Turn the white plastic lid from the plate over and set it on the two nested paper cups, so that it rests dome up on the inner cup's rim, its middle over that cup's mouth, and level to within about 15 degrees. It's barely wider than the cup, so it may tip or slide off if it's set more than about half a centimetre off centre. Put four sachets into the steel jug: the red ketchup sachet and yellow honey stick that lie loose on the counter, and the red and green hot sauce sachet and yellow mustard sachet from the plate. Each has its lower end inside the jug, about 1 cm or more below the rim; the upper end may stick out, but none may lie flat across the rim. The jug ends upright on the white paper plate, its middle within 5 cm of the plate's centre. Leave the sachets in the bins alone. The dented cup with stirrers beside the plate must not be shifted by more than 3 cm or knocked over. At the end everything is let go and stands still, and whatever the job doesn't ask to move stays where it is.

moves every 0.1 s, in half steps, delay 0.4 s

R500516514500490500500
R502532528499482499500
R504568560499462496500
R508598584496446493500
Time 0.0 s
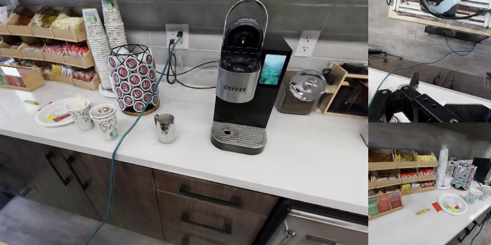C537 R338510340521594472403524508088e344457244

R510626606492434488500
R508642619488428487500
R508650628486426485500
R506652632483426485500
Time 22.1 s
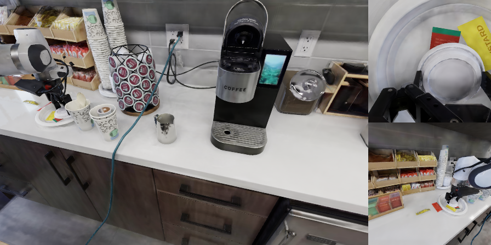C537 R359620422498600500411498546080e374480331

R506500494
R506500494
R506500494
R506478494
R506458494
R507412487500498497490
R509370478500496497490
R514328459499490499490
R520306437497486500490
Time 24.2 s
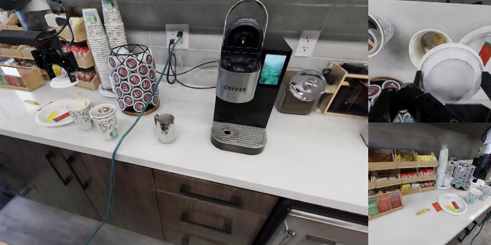C537 R394573397500600498402500520080e363455295

R521498472504494499490
R503496480
R495496486
R495496489
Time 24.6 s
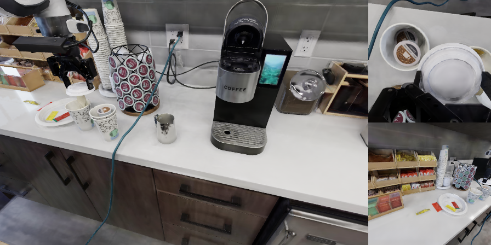C537 R409575389500600498401500515080e365454293

R495496489
R495496489
R495496489
R495496489
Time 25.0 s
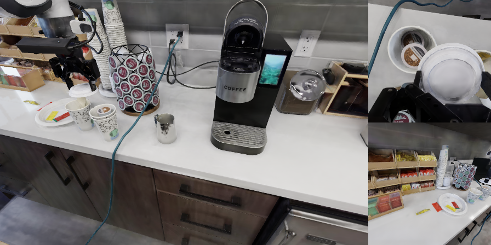C537 R410575388500600499401500514080e365454292

R495496489
R495496489
R496496490
R499498493
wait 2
R501502504
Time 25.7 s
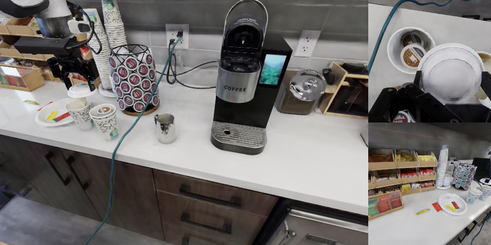C537 R409574386500600500401500513080e363454291

R500502506
R500502506
R500502506
R500502506
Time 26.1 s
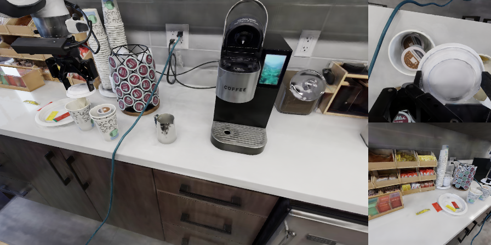C537 R409574386501600500401501513080e362453290

R501502504
R501502504
R501502504
R501502504
R501502504
R501502504
R520506498
R541512491
R568518482
R588524477
R578532481
R563536488
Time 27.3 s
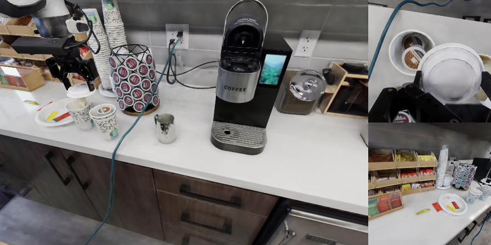C537 R411574385501600500401501513080e363453290

R537540498
R520542503
R513544505
R510544505
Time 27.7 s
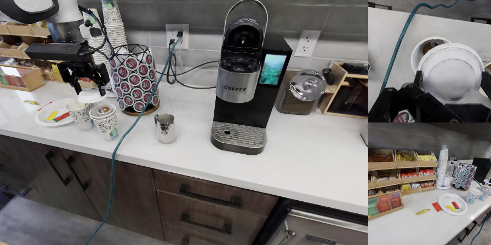C537 R422578381500600501401499514080e367454291

R508544500
R507544499
R507532496
R507522496
